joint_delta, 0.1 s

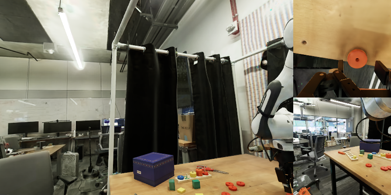R joints -29 -3 -15 -145 -3 141 137, 324 -314 36, -1 0 -100, 3 -100 0, 53. Camera -44 499 369, 91 -40 14, -40 -92 -5

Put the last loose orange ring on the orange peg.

R500498499501509501498499
